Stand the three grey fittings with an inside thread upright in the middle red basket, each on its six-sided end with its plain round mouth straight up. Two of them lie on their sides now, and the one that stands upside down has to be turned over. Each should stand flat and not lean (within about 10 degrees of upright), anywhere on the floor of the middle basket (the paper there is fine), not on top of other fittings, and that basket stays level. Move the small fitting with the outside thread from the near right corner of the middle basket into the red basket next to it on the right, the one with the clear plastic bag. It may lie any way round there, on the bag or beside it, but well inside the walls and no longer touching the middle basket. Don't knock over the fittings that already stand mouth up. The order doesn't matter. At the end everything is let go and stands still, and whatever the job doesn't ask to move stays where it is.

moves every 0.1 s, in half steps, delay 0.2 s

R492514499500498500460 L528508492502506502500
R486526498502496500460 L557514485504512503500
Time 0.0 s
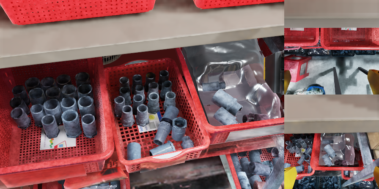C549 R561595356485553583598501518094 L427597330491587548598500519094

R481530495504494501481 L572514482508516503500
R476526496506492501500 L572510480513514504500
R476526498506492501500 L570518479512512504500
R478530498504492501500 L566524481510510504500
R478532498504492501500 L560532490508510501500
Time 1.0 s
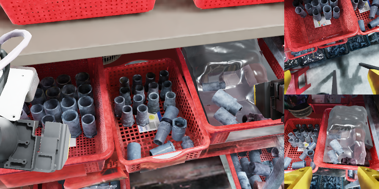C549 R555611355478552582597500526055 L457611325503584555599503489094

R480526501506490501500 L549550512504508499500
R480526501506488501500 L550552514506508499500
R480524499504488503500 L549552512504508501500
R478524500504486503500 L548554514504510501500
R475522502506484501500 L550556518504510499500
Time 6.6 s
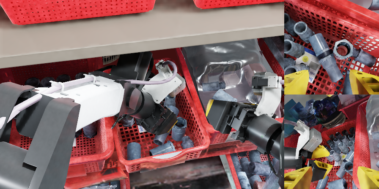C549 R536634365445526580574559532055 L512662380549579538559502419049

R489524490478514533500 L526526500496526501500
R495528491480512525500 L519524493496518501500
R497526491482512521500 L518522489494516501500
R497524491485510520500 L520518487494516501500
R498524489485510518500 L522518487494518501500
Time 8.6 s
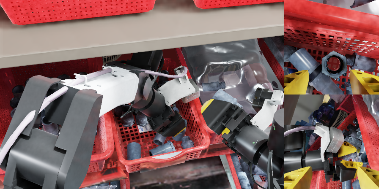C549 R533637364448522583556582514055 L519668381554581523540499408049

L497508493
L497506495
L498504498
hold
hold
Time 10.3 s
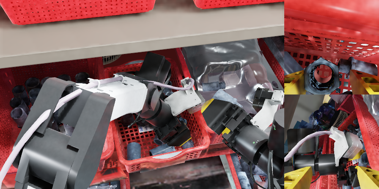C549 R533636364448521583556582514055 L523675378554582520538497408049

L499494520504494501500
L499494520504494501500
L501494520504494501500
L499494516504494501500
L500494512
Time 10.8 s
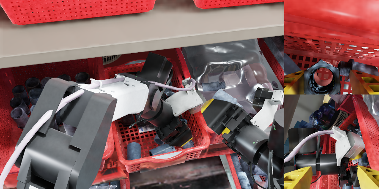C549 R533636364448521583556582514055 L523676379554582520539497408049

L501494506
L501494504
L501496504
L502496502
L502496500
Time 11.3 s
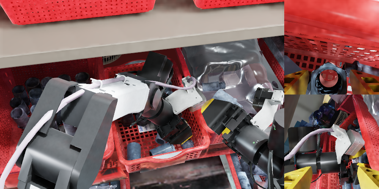C549 R533636364448521583556581514055 L523676381553582522541498409049

hold
hold
hold
L500498500500500500471
L500498500500500500471
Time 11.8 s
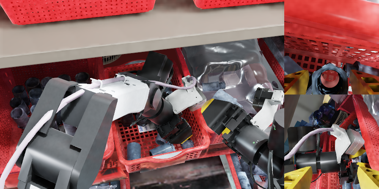C549 R533636364448521583556581514055 L523675381553582523541499409049

L500498498500500500487
L500498500500500500488
L500498500500500500488
hold
L505478509505500497490
L509458518509500495490
R496500501499502508500 L508446513509500495490
R493502503496506513500 L507440507505500497490
R493506507493508519500 L497442493499496492490
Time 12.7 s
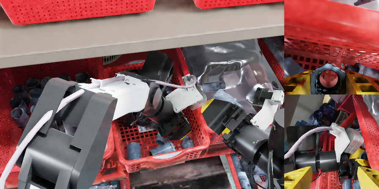C549 R533636363448521583556581515055 L524674382553581524541500409034

R496514510489512520500 L492432488498492486490
R499516508487512520500 L487428484494486475490
R501514508489512520500 L481434479487482465490
R501512508490512523500 L473444479480478460490
R501514508488512522500 L469450479475478457490
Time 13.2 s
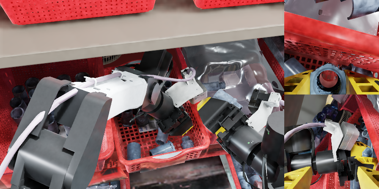C549 R530636364448516584546588512055 L523667380560576525547492412034

R501516508487512520500 L477448480473478455490
R501512508489512520500 L485442479471480455490
R501510508490512521500 L491436482469482454490
R501514508489512520500 L493436483467482454490
R501516508489512518500 L494436487467482454490
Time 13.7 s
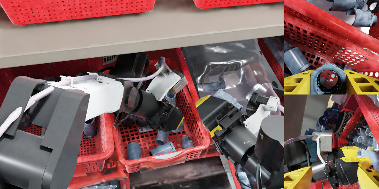C549 R529636365451513586536593507055 L519661380573563525555466423034

R503514509489512518500 L494438487465484454490
R503512509489512518500 L496440487463486455490
R503512509490512521500 L496440489461486455490
R501512508490512521500 L493442491461488455490
R501516508489512520500 L491446490459488457490
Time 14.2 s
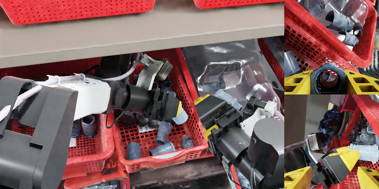C549 R527637366453511588527596502055 L519653382585546524551439438034

R501514508489512520500 L487454490456490458490
R503512509490512521500 L487460492454490460490
R502512511490512521500 L485466491450492459490
R500512510490512521500 L481474491448494461490
R498512512490512521500 L477486490443494462490
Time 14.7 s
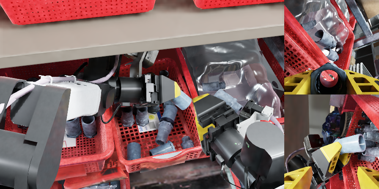C549 R526638366456509589517599498055 L518644384592529525538420453034

R495508515492512521500 L475498490439496464490
R492506521494512521500 L478512486435498467490
R492502525494512521500 L478520484436500471490
R493496527497512518500 L482522485445500477490
R493486529499510518500 L484520485452500482490
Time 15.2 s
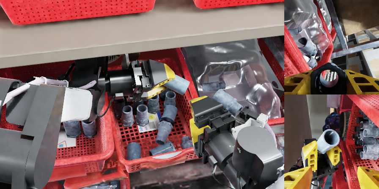C549 R524641367459510590507599492055 L515637386596512524518405475034

R491486529501510516500 L484522485456500485490
R489486529501508516500 L484522485460500485490
R487490528501508516500 L484524487462500486490
R492488525502506512500 L486526489467500490490
R497490520502506511500 L487528492472500495490
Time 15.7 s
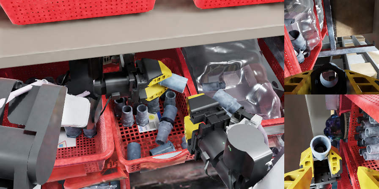C549 R522640370461508592499600491055 L514636385597504522506401492034

R499490516503506509500 L487524492482500497490
R497492516501504506500 L487524492488500500490
R497492516501504506500 L489524494490500500490
R497490516501504504500 L489526494492498501490
R500496510 L491522494492498501490
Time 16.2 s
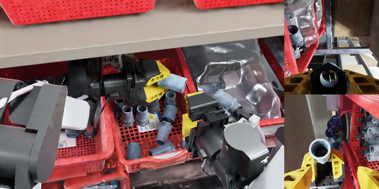C549 R522640371462507592496600491055 L513636384598503522503400500034

R499500506 L494514497
R499504504
hold
hold
hold
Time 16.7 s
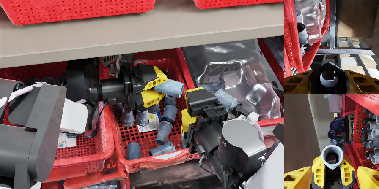C549 R522639372464506593495600492055 L512639384597504522504400504034

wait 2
R498498514502498500500
R498496526502496502500
R497494532
R498494522
R495498515
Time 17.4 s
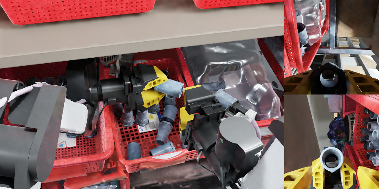C549 R521639375464505593494600492055 L512639384597504522504400504034

R496502513
R495502517
R495502517
R495500517
R495502515
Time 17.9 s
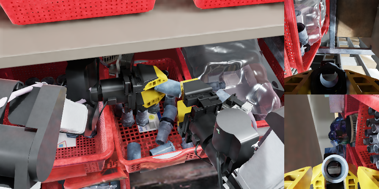C549 R519638379463505593494600492055 L512639384597504522504400504034

R498500510
R501502506
R504502503
R504502503
hold
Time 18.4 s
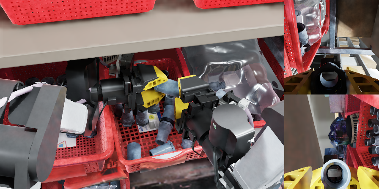C549 R519639381463505593494600492055 L512639384597504522504400504034

hold
hold
hold
hold
hold
hold
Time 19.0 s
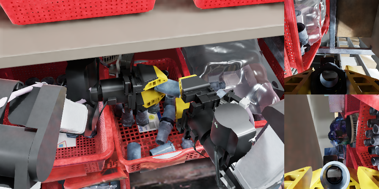C549 R519639381462505592494599492055 L512639384597504522504400504034

R500500500500500500464
R500500500500500500464
R500500500500500500483
R500498500500500500487
R500498500500500500487
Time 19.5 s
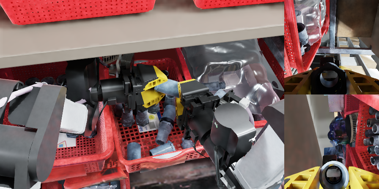C549 R519639381461506592494599492033 L512639384597504522503400504034

R500498500502500500487
L500500500502500500516
L500500500502500500516
L500500500500500500511
hold
hold
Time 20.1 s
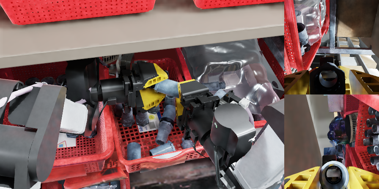C549 R519639381461506592494599491033 L512639384597504522504400504048

hold
R507502495499500494490 L471496505500498502500
R514504490500498488490 L441494513497496504500
R516504488500498486490 L437490512
R502506486502492474490 L448480493503496509500
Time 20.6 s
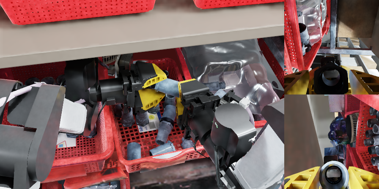C549 R520640381462506592495600491033 L508641385597506524505400508048

R491508482502486462490 L464474472502498512500
R481512483504482452490 L473466457505498517500
R474502486508480451490 L473460457513496518500
R467496492510480449490 L474468459513492522500
R464488498514478450490 L475480457510492524500
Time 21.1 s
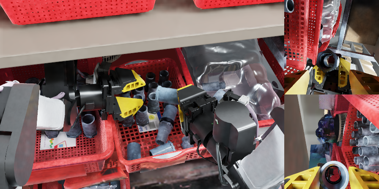C549 R519646379458520589518597487033 L498643380595518527512403520048

R458484497516476450490 L474484459508492526500
R454486494514476450490 L474484459508492526500
R454488494514474450490 L472484459508492526500
R456484497516474450490 L473486457506492527500
R458484499516476452490 L471490457503492529500
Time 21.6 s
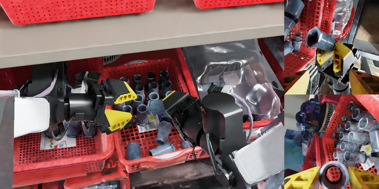C549 R513651379455535582551586491033 L493643369589534530526407527048

R458484497516476452490 L471492457503494529500
R460484497516476452490 L469494456503494529500
R465486500516478450490 L467496456501494529500
R467488501516478450490 L467498456499494528500
R469490501514478450490 L467498456497496530500
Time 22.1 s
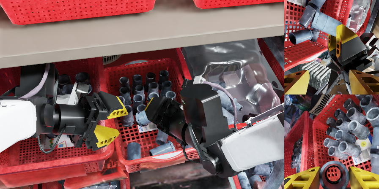C549 R504654378454550573577564505033 L487644357579552531542416535048

R471498501514478450490 L465500454497496530500
R471502501512478449490 L465500454497496530500
R473514502511480447490 L463502453497496530500
R475520502509480447490 L463506453495496530500
R479528507509480447490 L463510455493496529500
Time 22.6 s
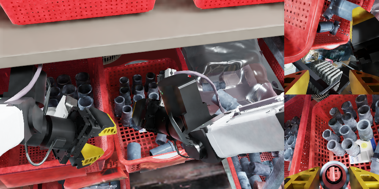C549 R499655378459560569589541519033 L481646348569567528554427542048

R484530510509482449490 L466512460493498527500
R490522509509486461490 L472508473496498522500
R495522505507488469490 L477506480497498518500
R497520506506492475490 L483504483498498514500
R495522503504492476490 L485502483498500512500
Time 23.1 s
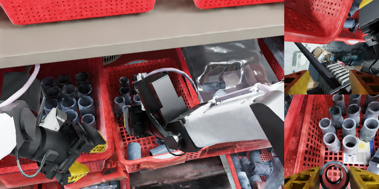C549 R495661379467568565594516530033 L475648341557578525563438547048

R496522501504494478490 L487500484498500510500
R496518501503494480490 L488500486499500508500
R496516501503496482490 L490500486499500506500
R496516501503496484490 L490500486499498506500
R496514501503496484490 L492498487499498506500
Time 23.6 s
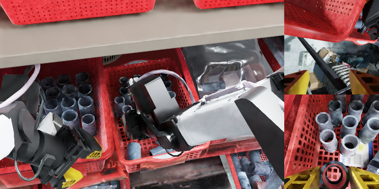C549 R495666380472571565594506534033 L473650338553582523567443548048

R496510499502498486490 L494496489
R496504497502498490490 L497494491
R497500495501498492490 L499494494
R498500498501500494490 L499494494
L499494494
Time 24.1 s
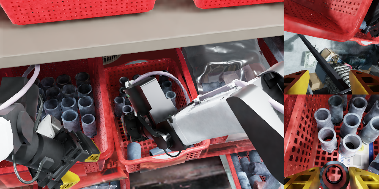C549 R495668380474572564593502536033 L472650337551583523568445549048

R496498497 L499494496
R498500498 L500498498
hold
hold
hold
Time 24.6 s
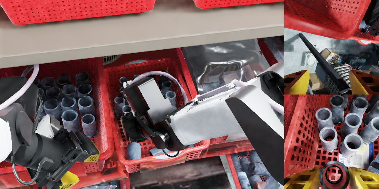C549 R494668380475572565593500536033 L472650337551583523568445549048

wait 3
R496508497
R494514497
R493518495
R494510499
R498508500
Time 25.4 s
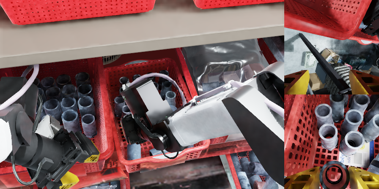C549 R494670379476573564593499536033 L472650337551583523568445549048

R500512502
R502516500
R504516499
R505514495
R505514495
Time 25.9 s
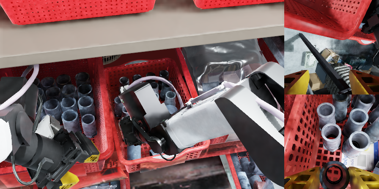C549 R493671380475572565593499537033 L472650337551583523568445549048

R507514493
R507514493
R507514493
R507514493
R508514491
R508514491
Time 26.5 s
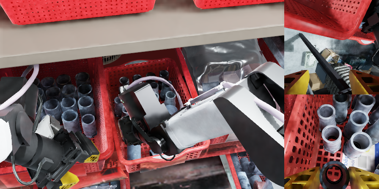C549 R493671381475571566593499536033 L472650337551583523568445549048

R508514491
R508512491
R507512493
R507512493
R507512493
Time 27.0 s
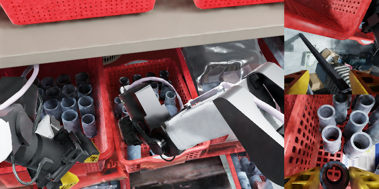C549 R493671381475571566593500536033 L472650337551583523568445549048

R503506496498500498514
R500500500500500500514
R492478511505500505510 L500500500500500500521
R477440529514500512500 L500500500500500500521
R480426521513500510500 L512498502503502507509
R484416513513500510500 L523496506504502511500
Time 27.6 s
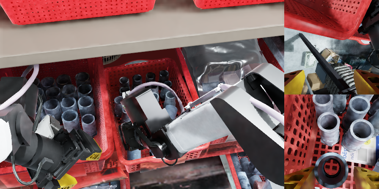C549 R494674379476573564593499536045 L472650337551583523568445549069

R491406507511500510500 L529494509508502515500
R497396506513500510500 L528492513509500518500
R520398501509502506500 L530490515511498520500
R545408499506504501500 L534490518513498522500
R546416504506504501500 L527488519511496520500
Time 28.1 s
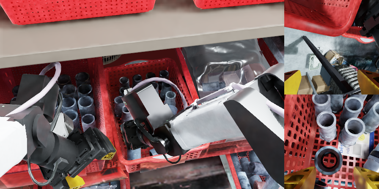C549 R498669374479577560593497536045 L479650337543587524575451544069

R555416511508506501508 L524484524513496520500
R560418508506504499508 L527478531515496521500
R564420507504504499500 L533476536517496521500
R564420507504504499500 L536480542517496521500
R564422503504502499500 L537488547514496523500
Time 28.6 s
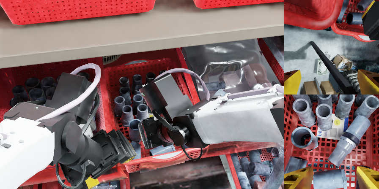C549 R512663371488582556595492531052 L486649337534590527582457539069

R565426501505502497500 L537490547514496523500
R569432497505502497500 L542492554514496523500
R578442497503504494500 L545494558514496523500
R580452493501506492500 L545498560514496523500
R581458491500506490500 L541508568512496524500
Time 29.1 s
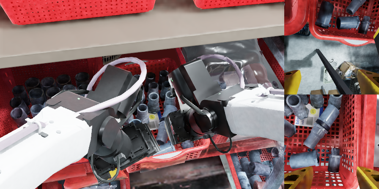C549 R527656367495586551596489527052 L496649343523592532588467534069

R575454488500506490500 L540514578512498524500
R570452491501504492500 L538520579510498524500
R562450492504504490500 L528532576508498526500
R556452491502504490500 L520540576506498525500
R552454490502504488500 L514546573504500523500
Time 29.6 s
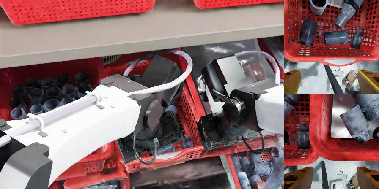C549 R544656361507591541596483522052 L505654356510593535592478532069

R552452490502506486500 L509552566496500524500
R548448494504506487500 L507552558490500521500
R543446499506504487500 L508548552489500518500
R531444511512502492500 L506534539494500513500
R522446516512502492500 L506528527488498508500
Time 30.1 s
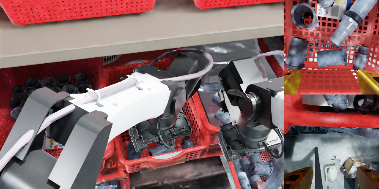C549 R554656352518594527595476520052 L509666366498596529594492533069

R515446517512502492500 L505524517483496505500
R513446520513502492500 L508528515482494501500
R510446526515502494500 L508528512484494497500
R508448528515502494500 L507524507483492495500
R506452527515502494500 L508520503479490492500
